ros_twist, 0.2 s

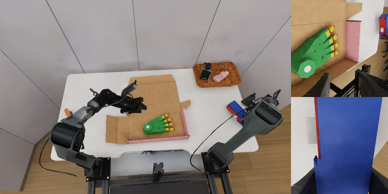R 213 -560 63, -1 1 -100, 51 -86 -1, 56. L 250 45 204, 1 -73 -68, 4 -68 73, 36. Camera -147 23 1051, 48 0 -88, -4 -100 -2

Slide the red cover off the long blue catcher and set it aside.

right_twist: {linear: {x: -0.006, y: 0.108, z: 0.167}, angular: {x: 0.16, y: 0.04, z: -0.10}}
right_gripper: {position: 0.016}
left_twist: {linear: {x: 0.000, y: 0.000, z: 0.000}, angular: {x: 0.00, y: 0.00, z: 0.00}}
left_gripper: {position: 0.037}
